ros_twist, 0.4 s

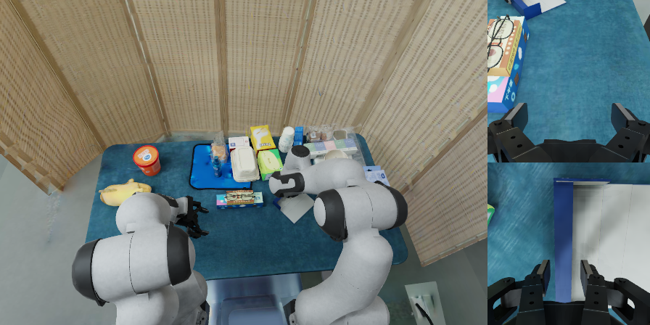R 519 -164 39, -3 2 -100, -72 -69 1, 33. L 329 181 115, 7 -70 -71, -99 -11 0, 85. Camera -84 47 1225, 54 -1 -84, 3 -100 3

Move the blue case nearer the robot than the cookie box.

right_twist: {linear: {x: 0.000, y: -0.001, z: 0.001}, angular: {x: 0.01, y: 0.00, z: 0.00}}
right_gripper: {position: 0.032}
left_twist: {linear: {x: 0.000, y: 0.000, z: 0.000}, angular: {x: 0.00, y: 0.00, z: 0.00}}
left_gripper: {position: 0.085}
